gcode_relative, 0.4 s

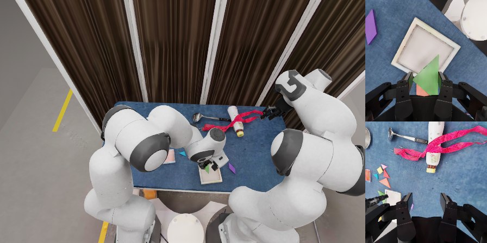R 505 -385 269, 0 35 -94, 28 -90 -33, 50. L 303 -95 67, 0 1 -100, -67 74 1, 45. Camera -127 35 1111, 56 2 -83, 7 -100 2

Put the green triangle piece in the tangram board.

T2 G91 G1 X-31.5 Y-3.7 Z-20.2 A-0.2 B0.3 C-28.9 S4.6
